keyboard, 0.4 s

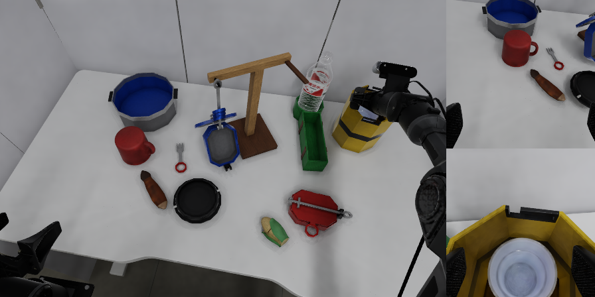R 397 571 511, 17 68 71, 97 0 -24, 83. L -321 459 140, 23 54 81, 97 -14 -18, 100. Camera 716, 0 85 53, 100 0 0

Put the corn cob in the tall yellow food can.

R> a1 f1 x1
